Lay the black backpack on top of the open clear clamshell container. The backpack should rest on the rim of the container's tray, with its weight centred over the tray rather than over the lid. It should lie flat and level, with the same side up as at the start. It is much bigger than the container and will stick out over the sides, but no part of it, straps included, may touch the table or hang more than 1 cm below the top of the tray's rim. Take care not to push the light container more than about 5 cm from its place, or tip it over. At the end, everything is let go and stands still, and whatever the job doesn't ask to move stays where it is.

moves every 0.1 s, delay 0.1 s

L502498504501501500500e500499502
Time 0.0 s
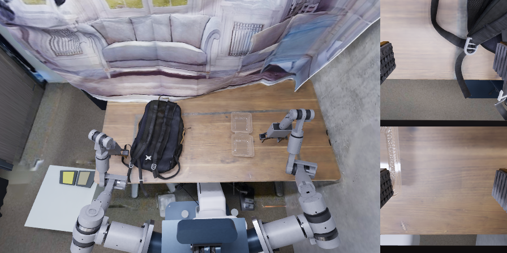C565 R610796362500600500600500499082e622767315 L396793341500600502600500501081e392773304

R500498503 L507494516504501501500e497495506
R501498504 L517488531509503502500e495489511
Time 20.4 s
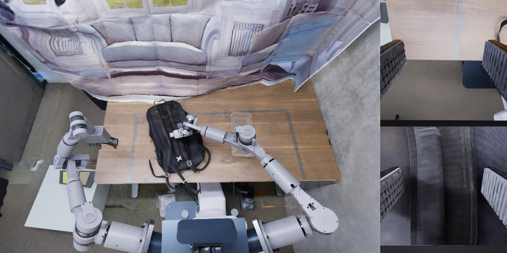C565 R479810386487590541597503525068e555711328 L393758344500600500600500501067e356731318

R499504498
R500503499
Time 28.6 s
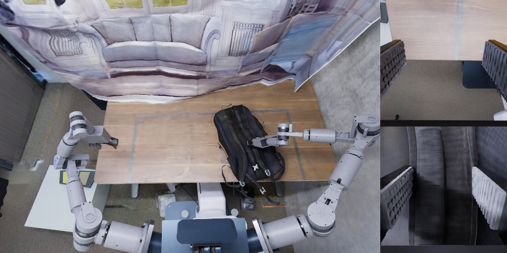C565 R587801367488591540597503524051e658685325 L393758344500600500600500501067e356731318

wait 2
R500501500500500500514
R500501500500500500514
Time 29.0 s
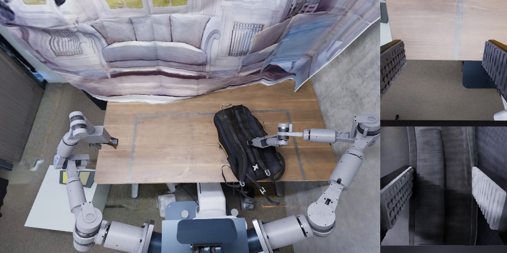C565 R587801367488591540597503524051e658685325 L393758344500600500600500501067e356731318

R500501499500500500513
R500500500500500500507
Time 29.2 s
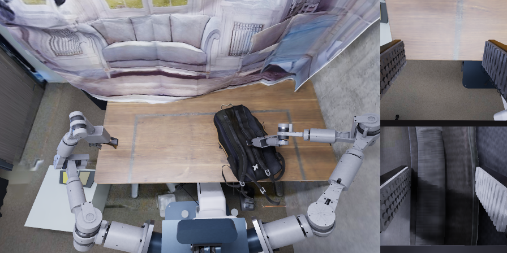C565 R587800367487591540597503524062e658685325 L393758344500600500600500501067e356731318

hold
hold
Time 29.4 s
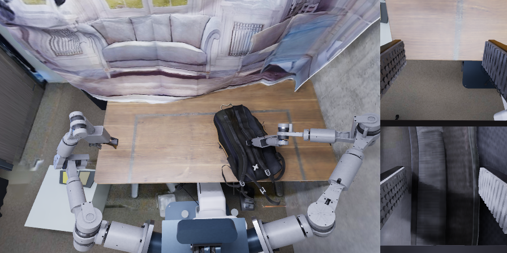C565 R587800367487591540597503524062e658685325 L393758344500600500600500501067e356731318

hold
R501497499500500500508
R501495498500500500508
R502476494500500500507
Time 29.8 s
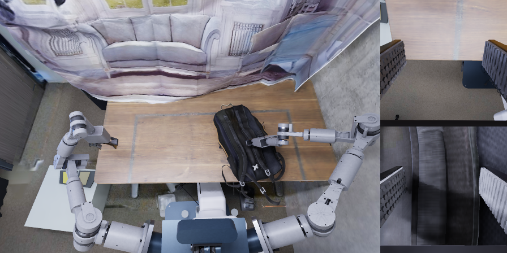C565 R587800367487591540597503524067e659684324 L393758344500600500600500501067e356731318

R503458490
R504448491
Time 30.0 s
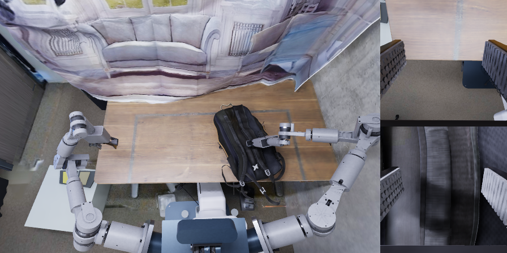C565 R587792364487591539597504525068e660679322 L393758344500600500600500501067e356731318

R504446490e510462475
R502467495e504475484
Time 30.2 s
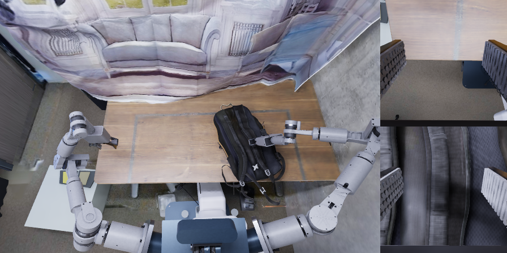C565 R587780361486591539597504524068e662672317 L393758344500600500600500501067e356731318

R500489501
hold
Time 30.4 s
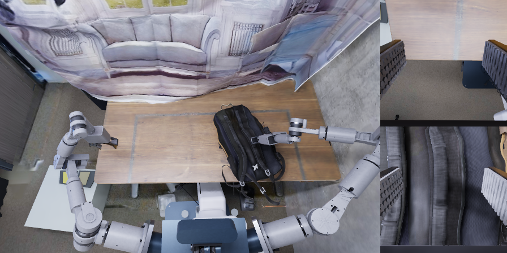C565 R588777362487591540597504524068e663669315 L393758344500600500600500501067e356731318

hold
hold
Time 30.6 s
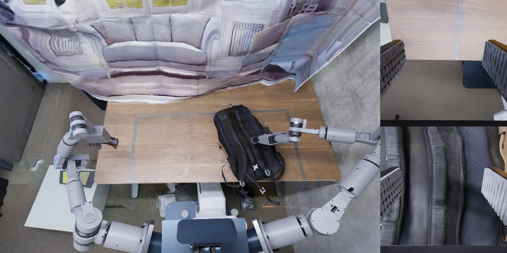C565 R588777362487591540597504524068e663669315 L393758344500600500600500501067e356731318

hold
hold
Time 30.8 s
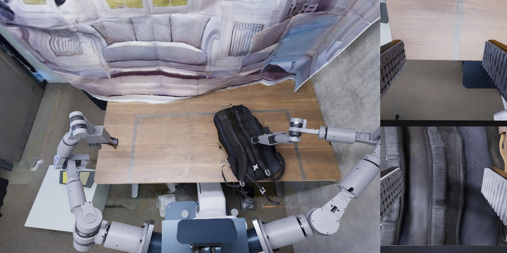C565 R588777362487591540597504524068e663669315 L393758344500600500600500501067e356731318

hold
hold
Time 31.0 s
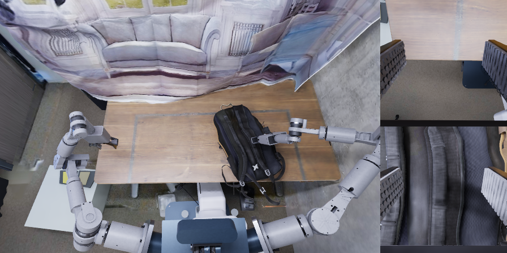C565 R588777362487591540597504524068e663669315 L393758344500600500600500501067e356731318

hold
hold
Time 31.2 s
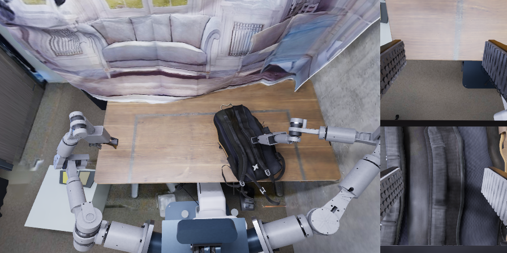C565 R588777362487591540597504524068e663669315 L393758344500600500600500501067e356731318

hold
hold
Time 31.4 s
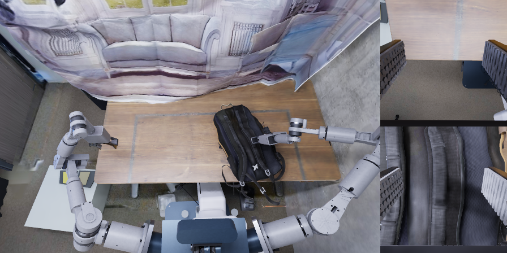C565 R588777362487591540597504524068e663669315 L393758344500600500600500501067e356731318

hold
hold
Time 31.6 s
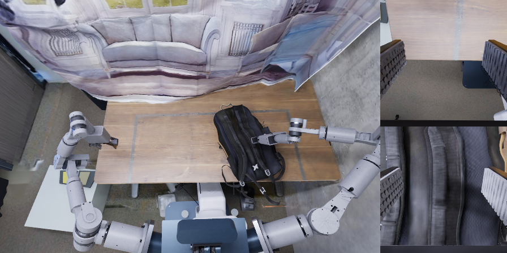C565 R588777362487591540597504524068e663669315 L393758344500600500600500501067e356731318

done
